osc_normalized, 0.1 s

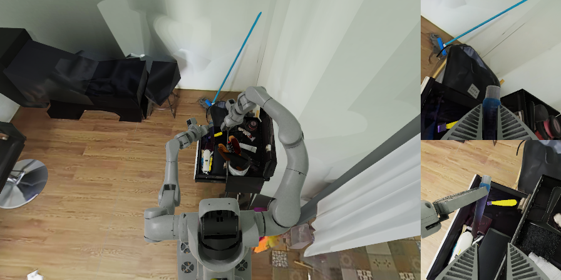R 617 -88 187, 17 23 -96, 34 -93 -16, 38. L 717 1 82, 66 -49 -57, 2 -75 66, 18. Camera -163 38 1340, 52 -2 -85, -4 -100 0

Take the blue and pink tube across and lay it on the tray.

[0.011, 0.032, 0.005, 0.008, -0.003, 0.010, 0.34, -0.035, -0.018, 0.082, -0.149, -0.052, 0.050, 0.81]
